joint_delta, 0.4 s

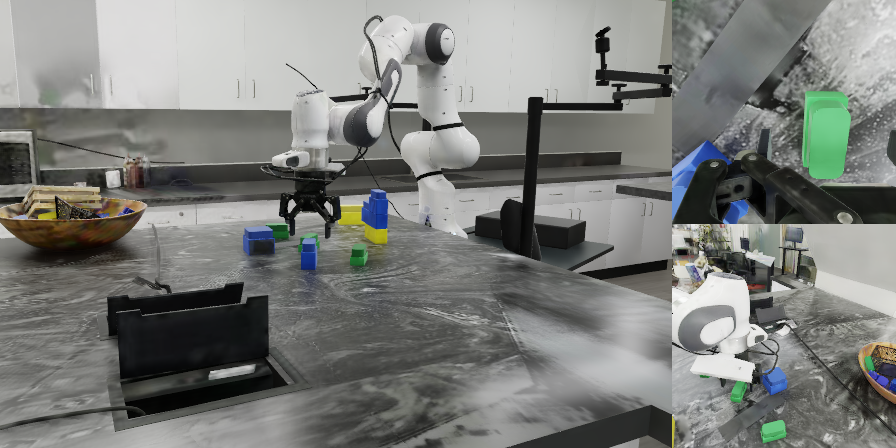R joints 1 10 -2 -126 1 137 -26, 555 -10 32, 1 0 -100, -39 92 0, 88. Camera 1552 961 325, -73 -65 -18, -67 75 1

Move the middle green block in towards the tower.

R501520500506500511502499
